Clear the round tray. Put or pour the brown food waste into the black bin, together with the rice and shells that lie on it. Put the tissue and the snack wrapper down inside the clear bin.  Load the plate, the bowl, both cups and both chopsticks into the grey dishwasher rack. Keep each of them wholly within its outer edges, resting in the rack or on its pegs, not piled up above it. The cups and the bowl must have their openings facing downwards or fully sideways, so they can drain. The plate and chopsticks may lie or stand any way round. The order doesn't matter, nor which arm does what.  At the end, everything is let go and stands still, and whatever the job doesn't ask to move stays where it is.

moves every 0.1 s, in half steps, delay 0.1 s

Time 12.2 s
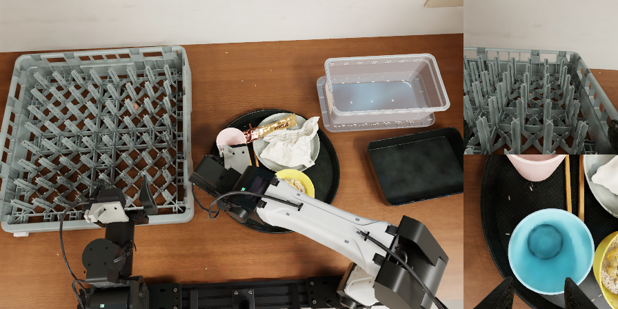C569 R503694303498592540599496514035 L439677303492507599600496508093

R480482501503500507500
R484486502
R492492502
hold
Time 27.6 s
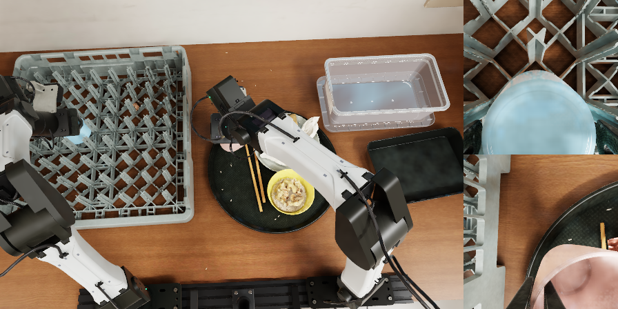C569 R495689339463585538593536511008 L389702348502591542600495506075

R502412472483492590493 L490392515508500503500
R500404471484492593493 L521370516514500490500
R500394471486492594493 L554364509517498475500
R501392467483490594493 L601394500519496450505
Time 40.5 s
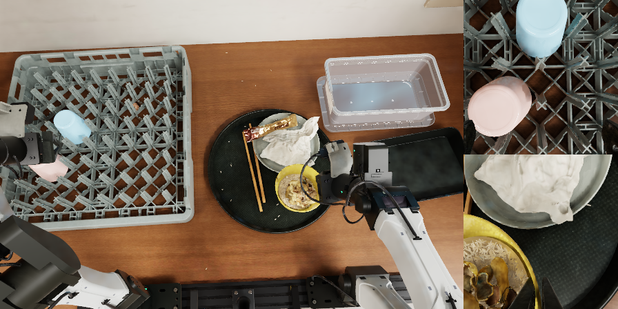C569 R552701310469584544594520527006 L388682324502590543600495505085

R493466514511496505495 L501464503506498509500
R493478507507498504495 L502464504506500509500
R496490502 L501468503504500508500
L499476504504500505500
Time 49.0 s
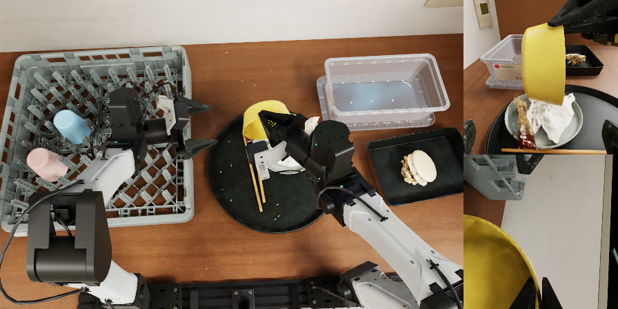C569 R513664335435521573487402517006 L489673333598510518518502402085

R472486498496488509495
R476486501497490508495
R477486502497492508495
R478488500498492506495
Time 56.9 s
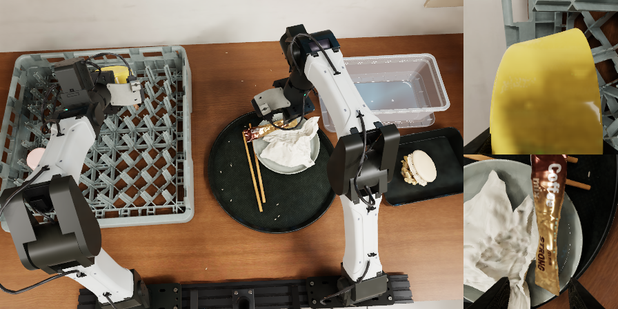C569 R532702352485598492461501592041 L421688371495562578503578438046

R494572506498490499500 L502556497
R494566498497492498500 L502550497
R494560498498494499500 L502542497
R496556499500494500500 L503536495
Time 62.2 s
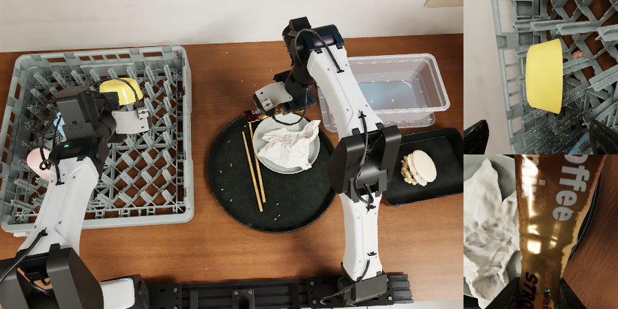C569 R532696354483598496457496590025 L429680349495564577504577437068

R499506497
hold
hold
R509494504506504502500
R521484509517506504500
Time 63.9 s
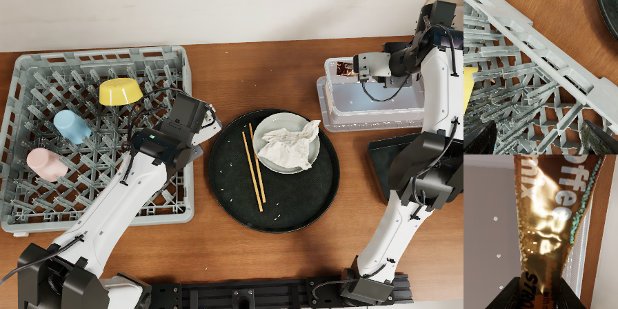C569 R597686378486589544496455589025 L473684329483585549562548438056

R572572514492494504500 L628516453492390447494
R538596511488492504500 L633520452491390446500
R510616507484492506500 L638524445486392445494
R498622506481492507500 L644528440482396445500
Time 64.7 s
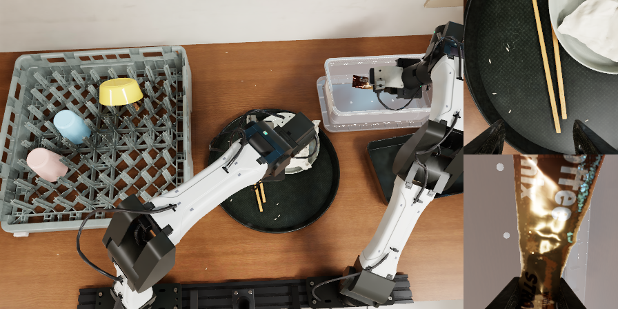C569 R607709379482592534498465594025 L516693313497597524600501508046

R495570497493496503500 L496562485488478499500
R493554493491496503500 L484548484488488507500
R495538497493496503500 L484536487490492508500
R497538498494496501500 L485534490490494508500
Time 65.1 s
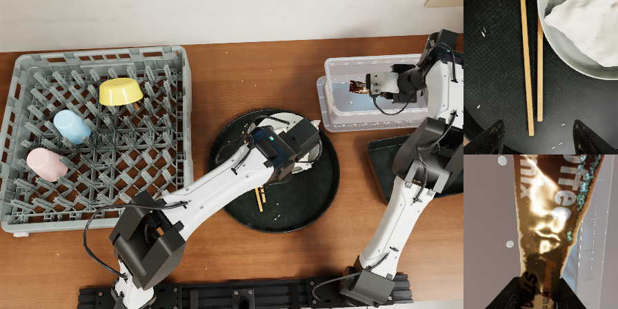C569 R607713379482592534498466594025 L517696312499597523599498516046

R497538498494496501500 L485534490492496509500
R497538498494496501500 L485534490492496509500
R497536498494496501500 L485528490493496507500
R497526498 L490516493495498504500
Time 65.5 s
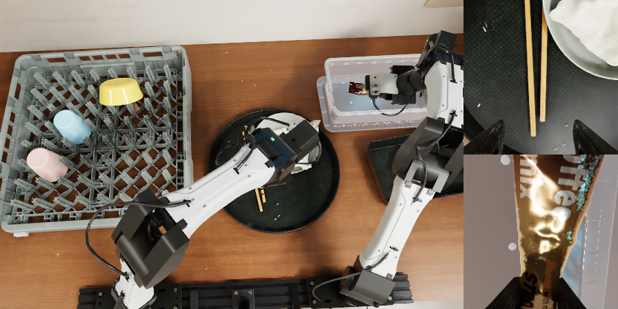C569 R607717378481593531497468595025 L516699311496598520599501517046

R497510501 L494506498
R498498503 L496502499
R498496503
R499496502
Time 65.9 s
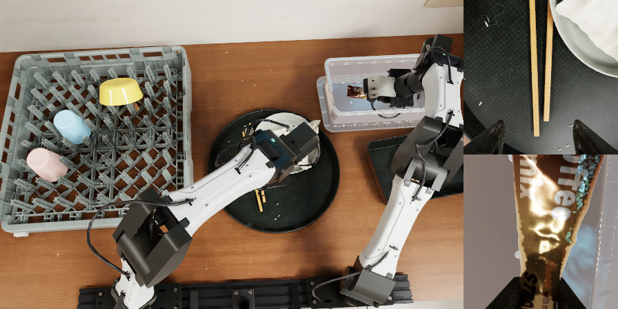C569 R607718378481593531496468595025 L516700310495598519598501517046

R499496502
R499496502
hold
R499496502
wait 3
R499498502500500500522 L502516501
R499498502500500500522 L501532503
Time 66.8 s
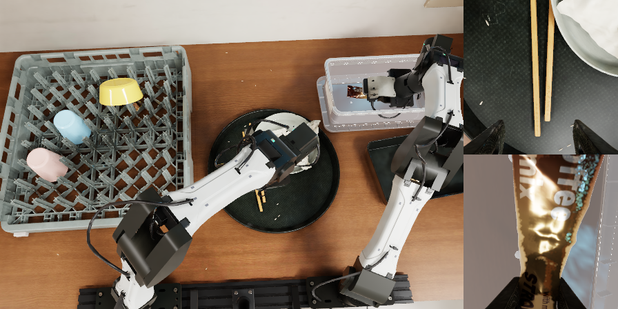C569 R607718378481593531496468595034 L516701310495598519598502517046

R499498502502500501512 L502558504
L503578502499502502500
R499480502 L500580500
R499464502 L498570499
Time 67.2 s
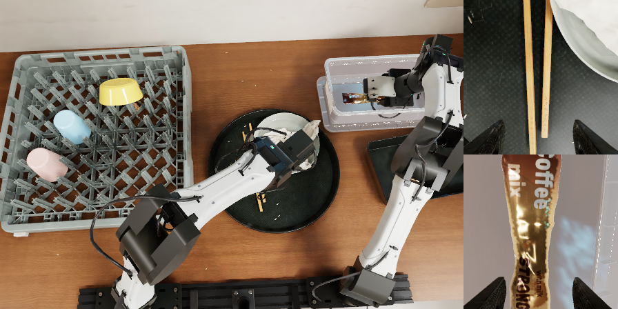C569 R607718379481593531496468595046 L516712311495598519598501517046

R501418506508500498500 L499552502
R501386506515500496500 L501544503
R489358498522498493500 L501538503
R479326491526496491500 L499534502
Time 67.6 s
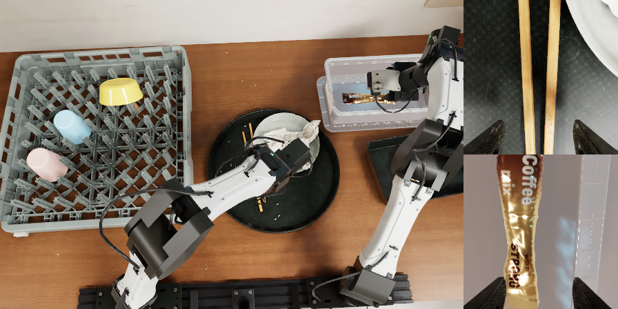C569 R607710379481593532496467594046 L516719310495598519598501517046

R432346464515484488508 L499522502
R393392441501476488508 L499512504
R365446422486468486509 L501506506
R361478412477468484506 L501506506
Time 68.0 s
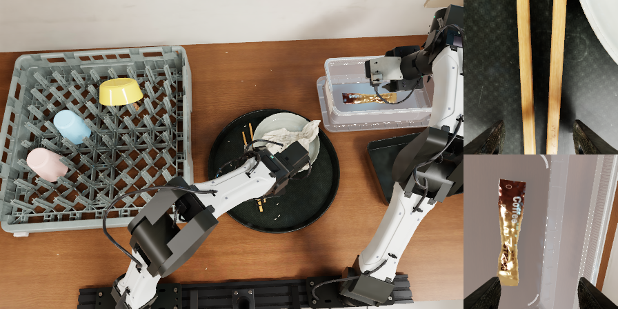C569 R591689373481592534483463591056 L516722310495598518598502517046

R374484408475470483509 L501506506
R384478408479472481506 L501506506
R385470409482472481509 L502506504
R382470410482472481506 L501506506
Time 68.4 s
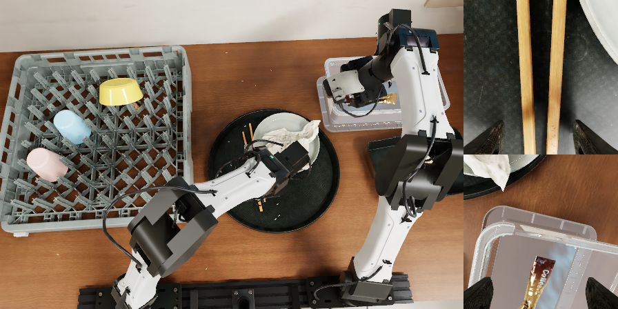C569 R569689361481597518465477591065 L516722310495598518598502517046

R391488415476474482508 L501506506503502499495
R404510421472480481505 L499506504503502499495
R450530450475492483500 L497506501501502503494
R489546476478500486500 L494506498501502503494
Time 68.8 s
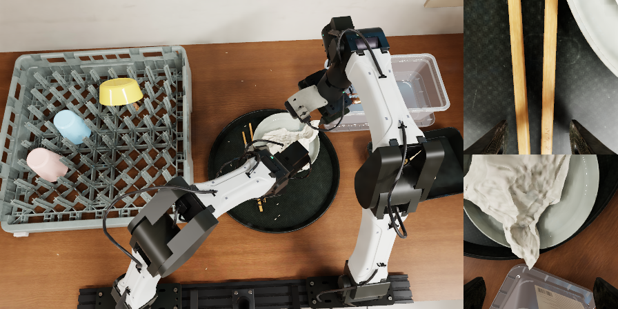C569 R545688347487599499446493584073 L517722311496598519599500516040

R514542493483506489500 L496506499501500503494
R521526497489508491500 L494506498499500502494
R519504501497508493500 L494506498499500502494
R518496502502508494500 L495506497499500502494
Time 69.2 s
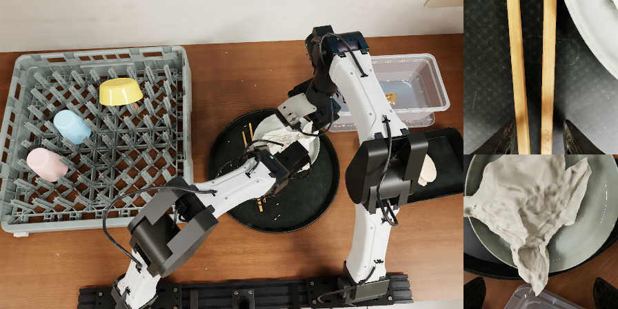C569 R545694346489599492445501584073 L517722311496598520599500516031

R519498501501506496500 L495506497499500502494
R520498499501506496500 L495504497499500502494
R514498497501506496500 L495504497498500503494
R511498498 L495504497499500502494
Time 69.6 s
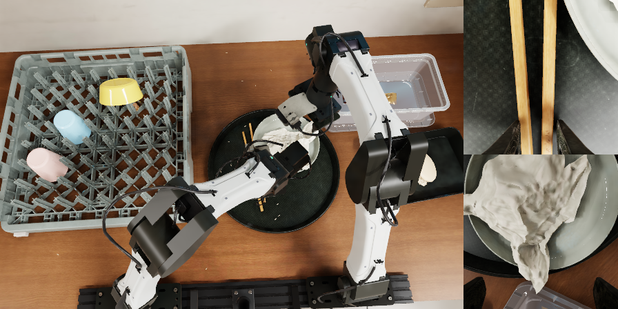C569 R546694346491599493446501584073 L517722311496598520599500516022

R509498497 L489494495497500501494
R507498497 L480482494497500501494
R505498496 L467454492497500501494
R501498496 L457426493500500500494
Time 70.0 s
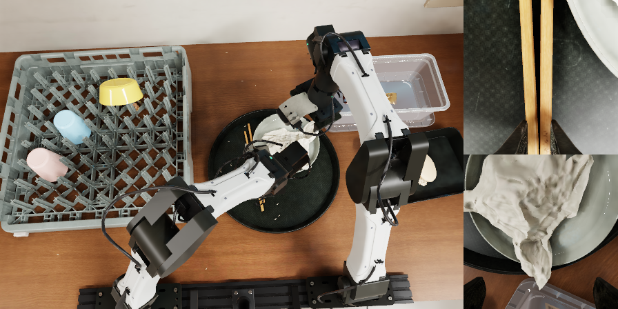C569 R547694346492599493448502585073 L515722311495598520599502516015

R499496497 L452382497502500497495
R498494499 L463340509508500488495
R500492500 L480344516513500484495
R500494500 L501364524516502479507
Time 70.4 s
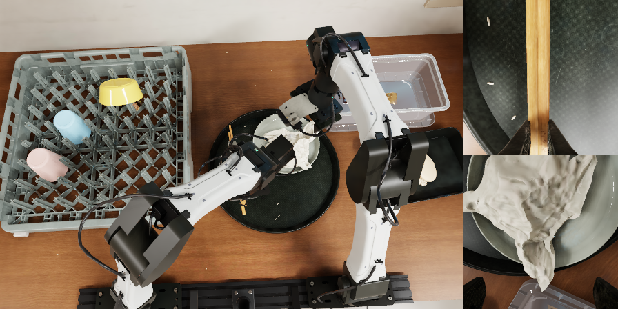C569 R547694346492599492448503585073 L502709308488598513598510517012

R500494500 L513404521514502483500
L516432516512502486500
L519442515512502486500
L519444515512502486500
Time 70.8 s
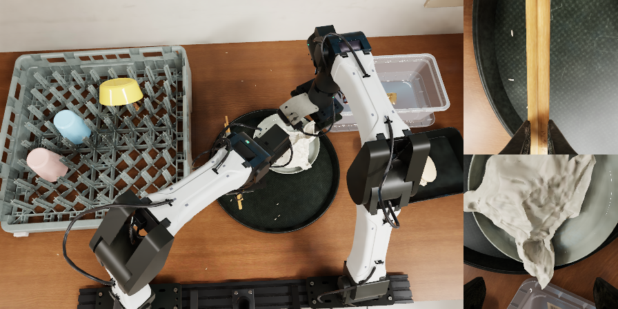C569 R547694345492599493448502585073 L502704308489598514598508516012

L519444515513500484500
L519444515513500484500
L517452511511500488500
L510468507506500492500
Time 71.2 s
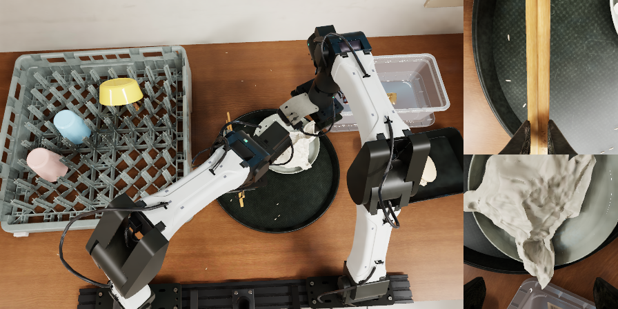C569 R547694345492599493448502585073 L504698310494598519599503516012

L504488501
hold
hold
hold
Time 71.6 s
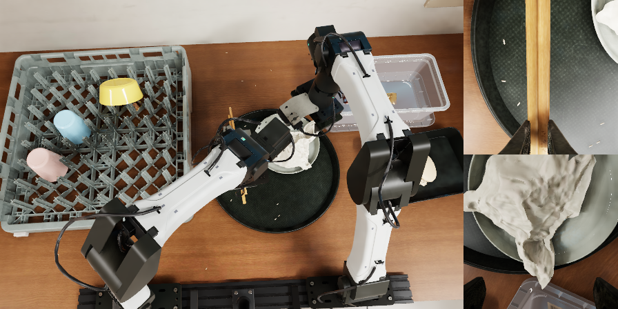C569 R547694345492599493448502585073 L504697310496598519599501516012

hold
R503518502498500496500 L485486504
R509538504497502491500 L471472507
R519568503495504482500 L427456519501502498500
R528592504492506476500 L393444527504506498500
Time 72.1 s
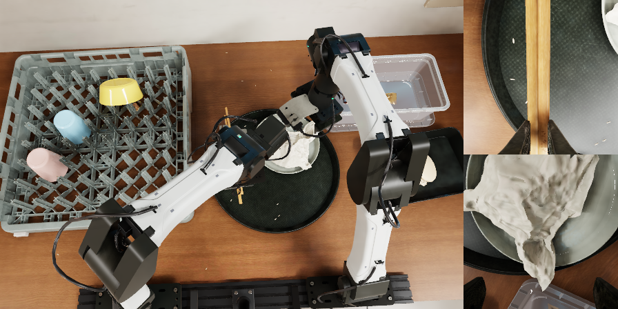C569 R548697346494600493448503586073 L499694311495598518598502517012

R526596501491506477500 L357462530503510499500
R522598500490506479500 L341494522498518503500
R512594496488504485500 L337520514490524508500
R507588493488502489500 L345526517489528505500
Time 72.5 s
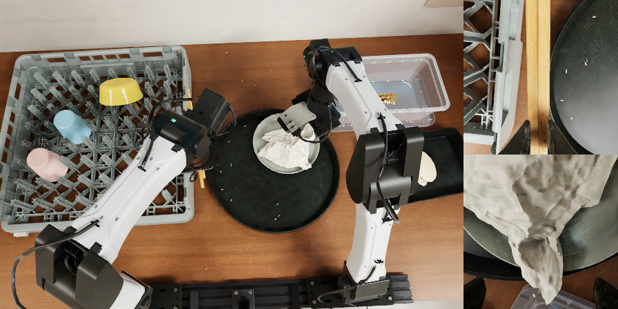C569 R551708347502600494451506587073 L472686318496598521598500519012

R503576492488502492500 L365534515492528502500
R500568493490500493500 L381542512493530500500
R500556493490500493500 L432564501492526502500
R501546491489500495500 L476580493490522501500
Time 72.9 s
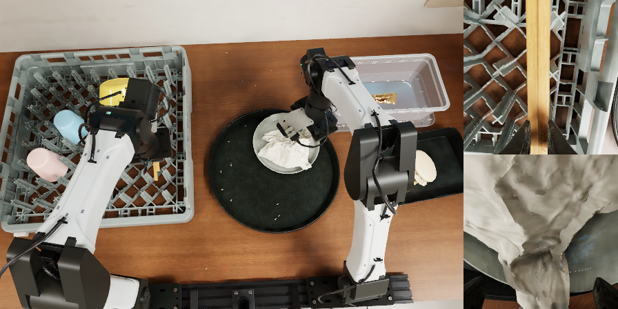C569 R552714347503600493451508587073 L449689323496598521599501513012

R500538493491500496500 L503584485486516500500
R500536493491500496500 L506582484479510498500
R497536493491500496500 L504582486477506499500
R497536493491500496500 L504584486477504499500
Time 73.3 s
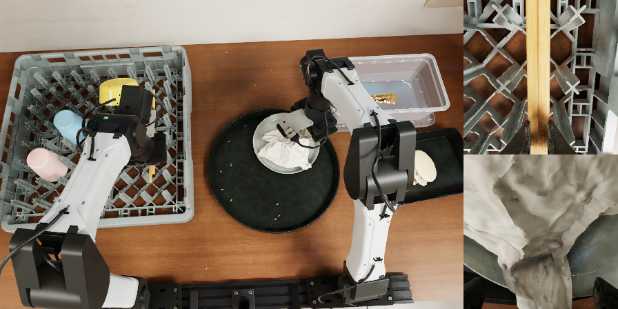C569 R552715347504600492451509587073 L450697323498599517600501507012

R501530496493500496495 L503576485479504498500
R501514498497500498495 L502568482479502498500
R500504500501500498494 L502554482484502499500
R499502502500500500494 L501544484487502498500
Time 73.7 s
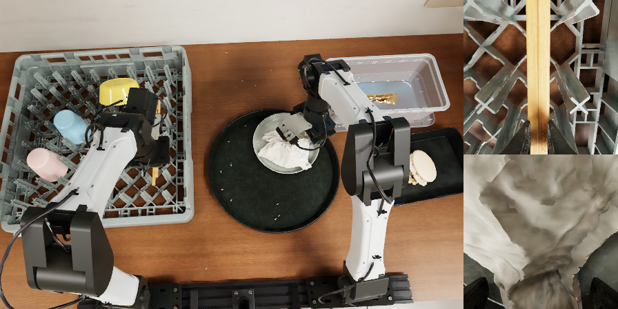C569 R553718346505599489452512587068 L450703323498599511600501506012

R498500499500500500494 L500536486489502498500
R498500499500500500494 L500536486489500498500
R497500501500500500494 L500536486489500498500
R498500499500500500494 L500536486488500499500
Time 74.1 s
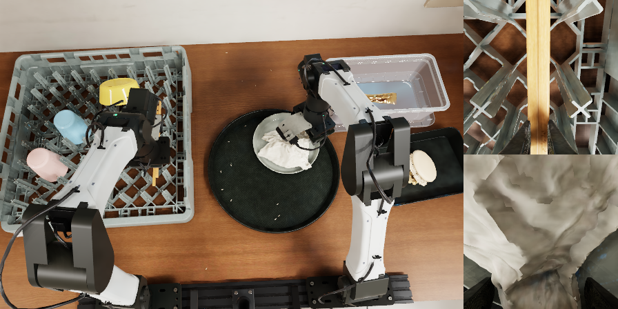C569 R553718346505599489452512587059 L450704323499599511600501506012

R498500499500500500494 L500528486490500501500
R498500499500500500494 L501516491
R498500499500500500494 L501506496
R498500499500500500494
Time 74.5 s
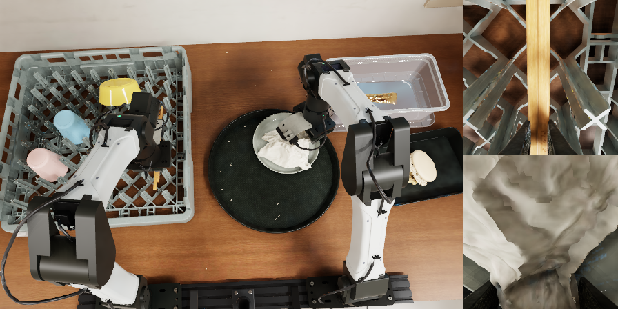C569 R553718346505599489452512587051 L450708321499600507600501506012

R498488499500500500494
R498474499500500500494
R496454499502498501494
R491434503504498501494
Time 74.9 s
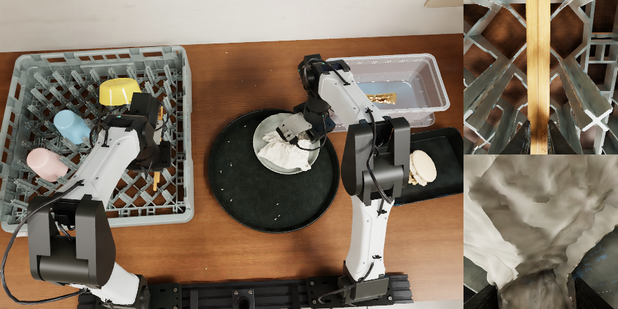C569 R553718344506599486453515587047 L450708321498600507600501506012

R490398515513498502495
R489368519519498503507
R492372523524500504500
R493382524526500505500
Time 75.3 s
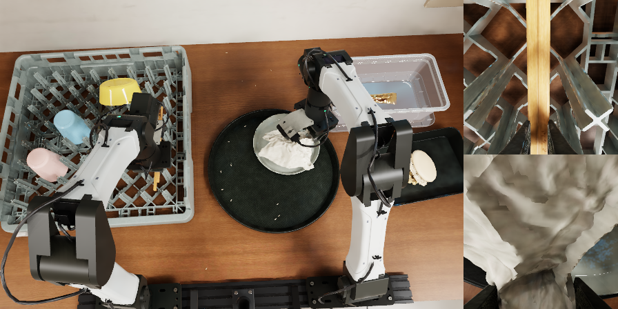C569 R552709344506599484452517586046 L450708321498600506600501506012

R493416517521500504500
R495442511515500503500
R496454509512500503500
R496454509512500503500
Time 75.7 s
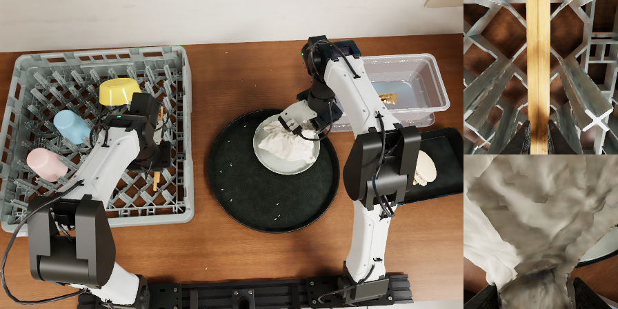C569 R552702345505599489453512587046 L450708321498600507600501506012

R496456509512500503500
R496456509512500503500
R496460507511500502500
R497472505509500501500
R496486502
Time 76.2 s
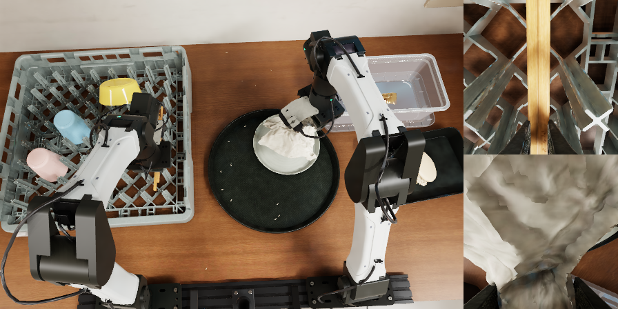C569 R552696347505600494452507588046 L450708321498600507600501506012

hold
R499504502
R500504500
R500504500
R500504500
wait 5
R508484506506502502500 L500500500500500500514
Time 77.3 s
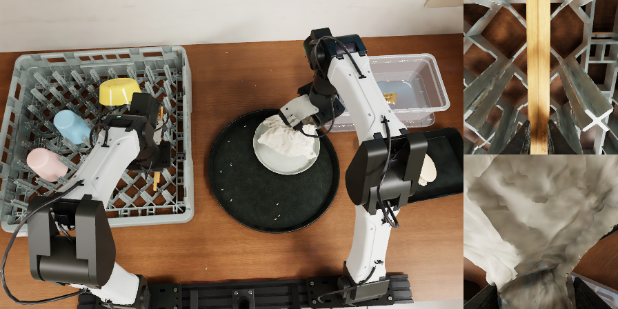C569 R551696346505600495452507588046 L450708321498600507600501506012

R516464508513504502500 L500500500501500498511
R541424525531512504500 L503500499499500497505
R565390543547518505500
R605406565549524506500 L504484501
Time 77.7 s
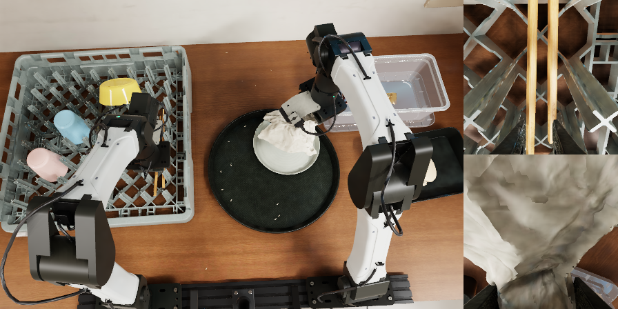C569 R553687350502600508455494589046 L449708321498600507600502506019

R634442584544526506500 L504468501
R646480595537526506500 L505444503
R641496594533520505500 L504424508
R633506596529518507500 L517390518513514499500
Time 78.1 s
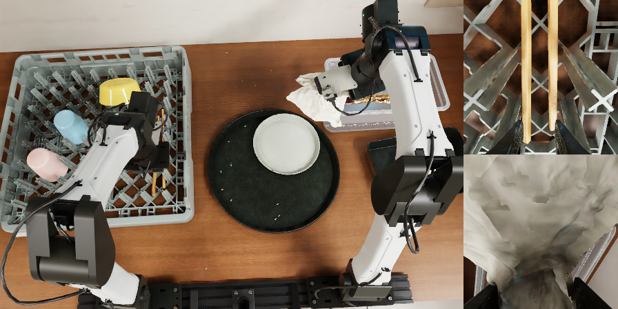C569 R576676366505593537472466590046 L449704318498600501600502506022

R630520597526516508500 L531364523519528501500
R630528575517510507500 L567388523528562504500
R630528553510504507500 L595424523533590508500
R605550529500498507500 L609458513530608513500
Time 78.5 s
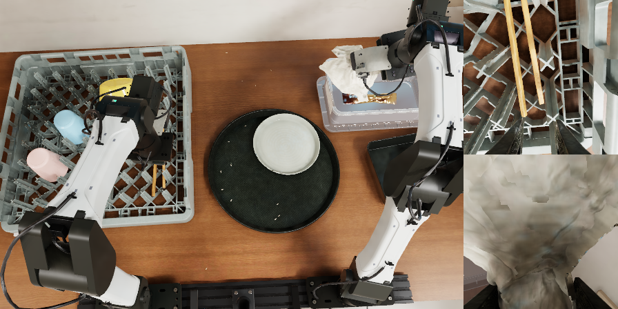C569 R595676378507587548481454587046 L456692320499600507599502488022

R578576513490496508500 L606474511529616517500
R538606504480492508500 L600480504530618520506
R515620503476492511500 L598482498528620523506
R507624500476494511500 L599482496528620523500
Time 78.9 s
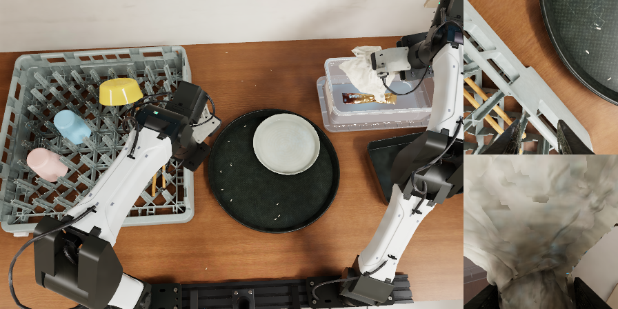C569 R607687381505590544483457589046 L479690322503597523569514429028

R508624498476496511500 L600484497528620523500
R508618496479496510500 L600488497528620523500
R508616496480496508500 L600494497525622524500
R508598496486498507500 L605500498524622526505
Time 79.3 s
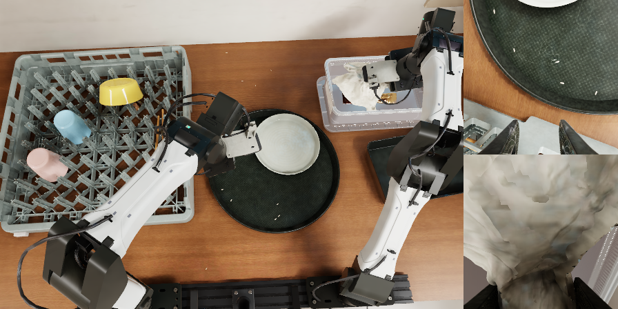C569 R607702381502594534484467593046 L496689321513594532515530406028

R509588497491498506500 L610498501525624524505
R507568493494498506500 L615502507527622518500
R504558486491498506500 L615510507527618513500
R504546486491498506500 L580528503521584509500
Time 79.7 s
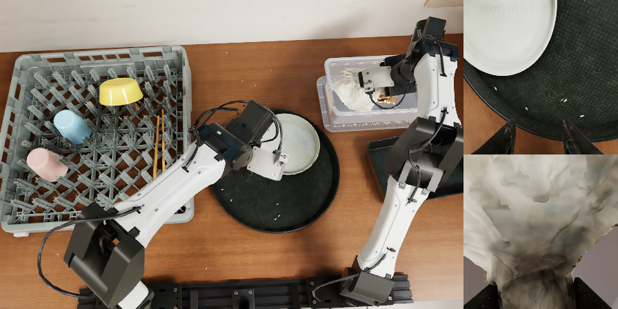C569 R607708382502594534484467593046 L513694321521592532457538418033

R506540487491498506500 L546538499511552505500
R506540487491498506500 L519524496505526503500
R506540487491498506500 L507518490499514504500
R505536489492498504500 L508508491499508502500
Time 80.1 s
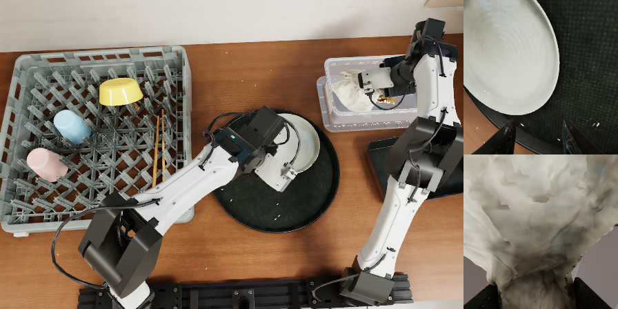C569 R607710382501594533484468593046 L517699322525591532440540431033

R504526491495498504500 L509502494498506499500
R503516492 L509502494
R503510492 L510502492
R503508495 L507502493
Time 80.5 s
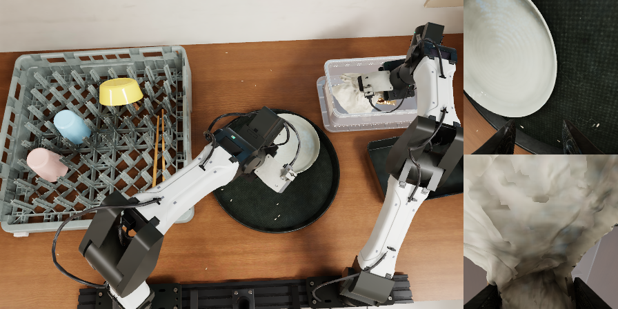C569 R607712381499595532483469594046 L518699322526592531439540432033

R502506497 L506500494
R501504498
R501504498
R501504498
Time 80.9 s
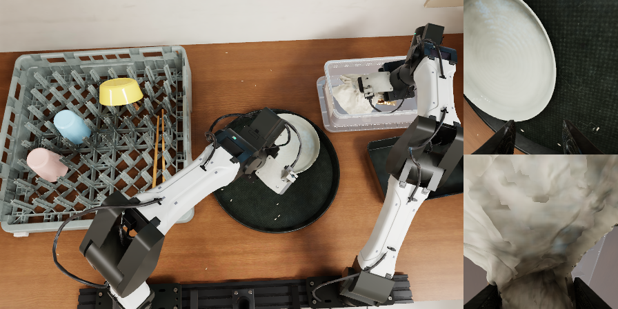C569 R607713381499595531483469594046 L518699321526592530438540432033

R501504498
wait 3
R501502498498500499522 L503522502
R501500498498500499522 L508544503
R502498501500500500512 L508574503
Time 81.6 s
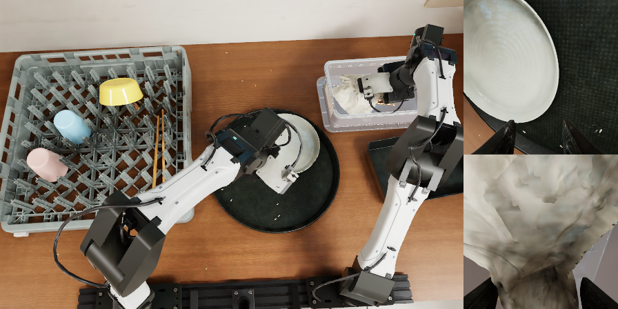C569 R607714380499595530483470594061 L519700322528591531439542433033

R502492504 L507592500498502503500
R502470504 L506582502
R499454504 L503568502
R503402514516500494500 L503550507
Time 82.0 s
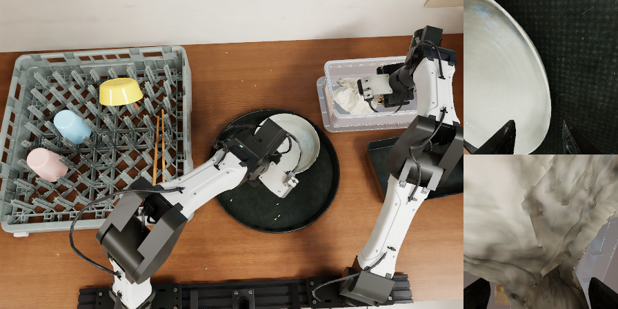C569 R607714378498596527484473595067 L522714323528591531438541433033

R506362521528500490500 L503542507
R506338484531516494500 L499528502
R508308452537530496500 L496516499
R511326404531552504500 L496506499
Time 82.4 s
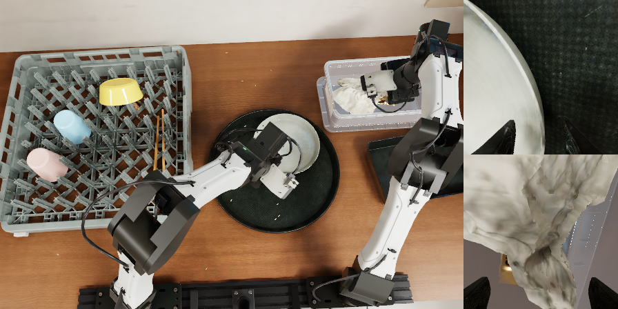C569 R607701375500594533487467593067 L523719324527591530438541433033

R513366372523570513500 L496504499
R513412355514580522500 L496504499
R512432356511584524500 L496504499
R510440391511570519500 L496502499
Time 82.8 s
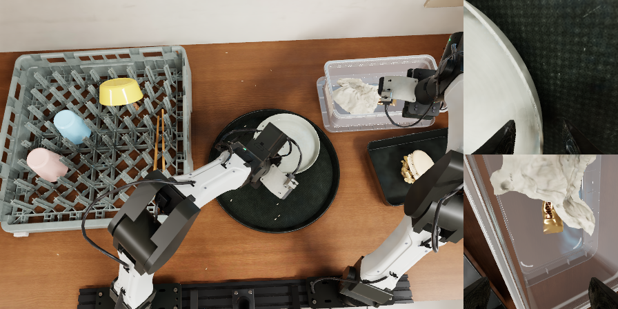C569 R609688355506593537517463591067 L523719324527591530438541433033

R508442423514556514500
R501456460511536509500 L497500501500498500468
R497466479508522506500 L499498502500498500468
R496470492509512501500 L499498502500498500491
